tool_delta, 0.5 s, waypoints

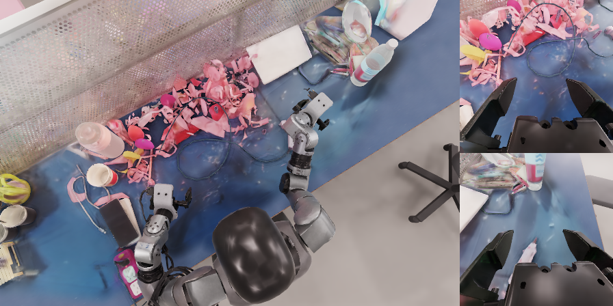R 292 842 332, 61 62 50, 64 0 -77, 81. L -166 837 77, 15 66 74, 99 -8 -13, 81. Camera 952, 0 98 22, 100 0 0

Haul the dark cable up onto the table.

R517504494507511494501 L518495474484514523501
